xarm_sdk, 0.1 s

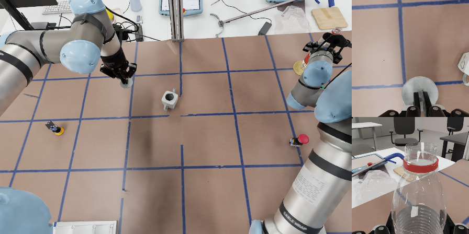R 791 -630 149, 75 -55 -37, -59 -81 0, 61. L 613 207 212, 0 0 -100, -5 -100 0, 8. Camera 179 -16 810, 41 4 -91, -1 -100 -5
right.set_servo_cartesian([790.5, -629.9, 148.6, -179.4, -68.2, -36.6])
right.set_gripper_position(588)
left.set_servo_cartesian([612.8, 207.2, 211.8, 179.9, 0.1, -2.7])
left.set_gripper_position(81)

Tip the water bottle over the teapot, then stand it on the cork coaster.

right.set_servo_cartesian([790.4, -630.2, 145.6, -179.5, -68.1, -36.5])
right.set_gripper_position(587)
left.set_servo_cartesian([612.8, 207.2, 212.0, 179.9, 0.1, -2.6])
left.set_gripper_position(2)
